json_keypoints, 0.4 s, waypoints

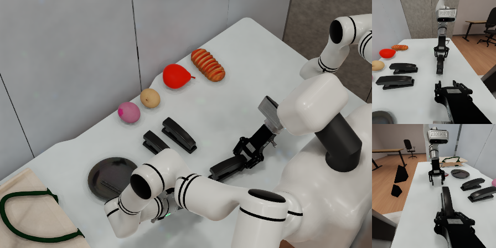R 295 -67 32, 12 75 -65, 99 -16 0, 31. L 291 88 41, -2 -77 -64, -100 3 0, 47. Camera -230 621 1426, 43 -39 -82, -68 -74 0
{"right": {"points": [280.2, -157.7, 110.0, 269.5, -63.3, 32.4, 320.0, -71.6, 32.2]}, "left": {"points": [294.3, 180.1, 118.3, 257.9, 89.2, 41.2, 325.1, 87.3, 41.0]}}

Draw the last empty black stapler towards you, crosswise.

{"right": {"points": [283.4, -141.1, 106.0, 277.0, -49.0, 28.6, 296.9, -49.8, 28.6]}, "left": {"points": [294.3, 179.2, 118.7, 257.6, 88.8, 41.0, 325.7, 86.9, 40.9]}}
